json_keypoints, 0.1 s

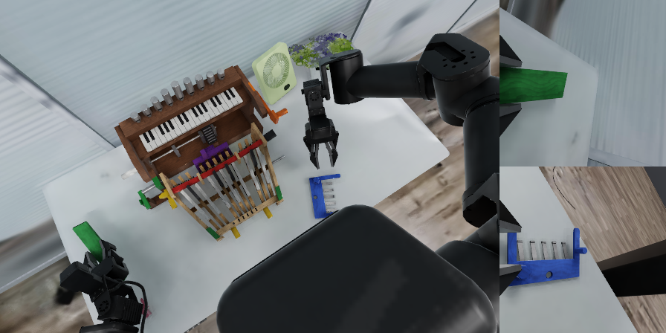R 267 -293 93, -72 14 -68, 44 85 -28, 33. L 387 377 74, 84 20 -50, 24 -97 1, 38. Camera 163 28 848, 26 -16 -95, -52 -85 0
{"right": {"points": [353.4, -310.7, 175.0, 255.7, -316.1, 100.7, 278.9, -270.9, 85.8]}, "left": {"points": [285.7, 353.1, 133.6, 393.7, 349.2, 73.9, 380.1, 405.3, 73.5]}}

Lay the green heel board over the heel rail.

{"right": {"points": [353.3, -310.5, 175.1, 255.4, -316.4, 100.9, 279.0, -270.4, 85.7]}, "left": {"points": [274.4, 339.8, 156.2, 378.8, 342.8, 96.2, 376.3, 362.6, 96.3]}}
